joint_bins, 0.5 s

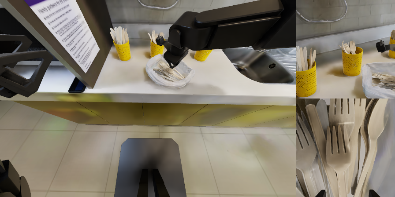R joints -95 27 104 -104 -78 -32 81, 581 -107 91, 27 -16 -95, 69 -66 31, 32. L joints -8 -40 40 141 81 -11 -51, 395 266 266, 82 -57 4, -57 -82 0, 99. Torso joints 80. Base. Camera 218 26 363, 51 -1 -86, 0 -100 1

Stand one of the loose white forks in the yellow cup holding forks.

117 111 151 135 110 122 116 83 128 128 128 128 128 128 128 252 128 128 128 128
